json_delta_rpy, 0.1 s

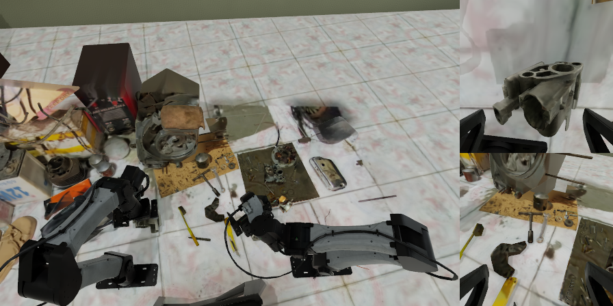R 171 -67 144, 77 51 -40, 57 -82 7, 97. L 172 287 70, -1 0 -100, 21 -98 0, 98. Camera -151 -30 929, 57 -1 -82, -5 -100 -2

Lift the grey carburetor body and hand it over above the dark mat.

{"right": {"position": {"x": 0.7, "y": -0.8, "z": -0.3}, "rotation": {"roll": 0.0, "pitch": -0.1, "yaw": -0.3}, "grip": 1.00}, "left": {"position": {"x": -0.2, "y": -0.1, "z": -6.3}}}
